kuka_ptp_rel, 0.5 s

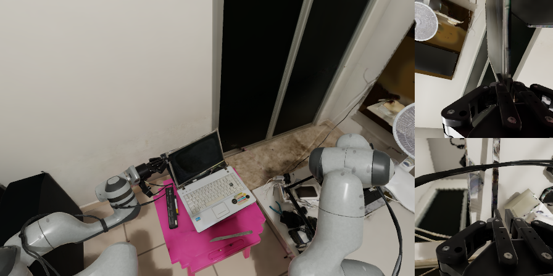R joints -8 47 -35 -112 63 137 -107, 456 -674 126, 16 17 -97, -37 92 9, 12. L joints -82 -87 101 -147 -25 172 104, 556 221 382, 56 -82 -6, 76 55 -34, 8. Camera -113 49 1234, 68 -2 -73, -4 -100 -2

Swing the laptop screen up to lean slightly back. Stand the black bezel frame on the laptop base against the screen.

R: PTP_REL {A1 -1.99, A2 2.97, A3 2.32, A4 1.45, A5 1.76, A6 1.26, A7 -1.66}
R: GRIP(36.4)
L: PTP_REL {A1 1.78, A2 0.94, A3 0.06, A4 -0.70, A5 0.27, A6 -1.50, A7 -0.56}
L: GRIP(43.7)
